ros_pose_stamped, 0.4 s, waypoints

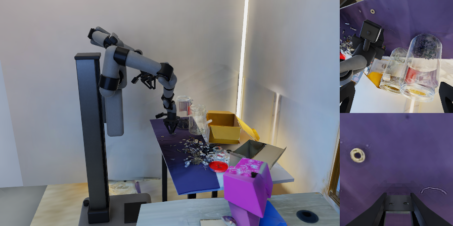R 321 78 30, -1 1 -100, 63 78 1, 24. L 219 261 269, 35 -40 -85, 33 90 -28, 89. Camera 72 -1744 826, 12 93 -34, 99 -13 0
right_pose: {position: {x: 0.3214, y: 0.0781, z: 0.0302}, orientation: {x: -0.332, y: -0.943, z: -0.006, w: 0.005}}
right_gripper: {position: 0.0243}
left_pose: {position: {x: 0.2188, y: 0.2614, z: 0.2693}, orientation: {x: 0.132, y: 0.952, z: -0.179, w: 0.211}}
left_gripper: {position: 0.0891}

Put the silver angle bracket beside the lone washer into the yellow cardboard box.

right_pose: {position: {x: 0.4383, y: 0.0123, z: 0.1364}, orientation: {x: -0.509, y: -0.854, z: -0.098, w: -0.032}}
right_gripper: {position: 0.0000}
left_pose: {position: {x: 0.2188, y: 0.2614, z: 0.2692}, orientation: {x: 0.132, y: 0.952, z: -0.178, w: 0.211}}
